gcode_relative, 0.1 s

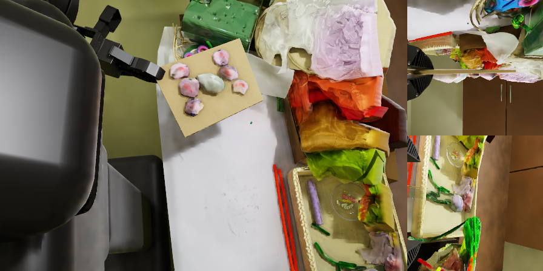R 362 -233 239, 78 11 -61, 13 -99 -1, 94. L 137 290 150, 90 -44 2, -2 1 100, 6. Camera 206 -96 922, 3 29 -96, 100 -9 0

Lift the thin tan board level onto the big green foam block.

T2 G91 G1 X1.7 Y15.1 Z-0.4 A0.1 B0.1 C2.1 S0.0
